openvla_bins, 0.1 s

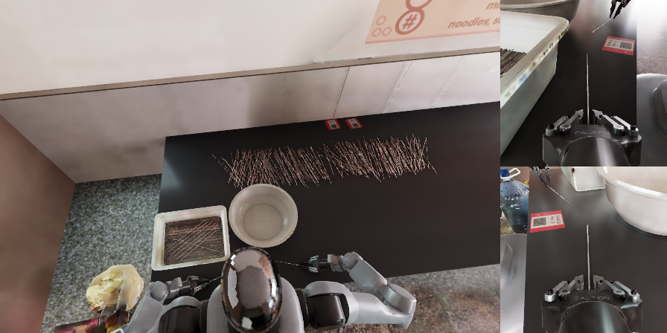R 286 549 1473, -72 27 64, 19 -81 56, 19. L -229 625 1439, 71 13 70, 39 75 -53, 18. Camera 1543, -3 -57 -82

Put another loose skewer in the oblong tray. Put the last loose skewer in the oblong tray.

128 129 129 128 128 128 44 128 129 129 128 128 128 42
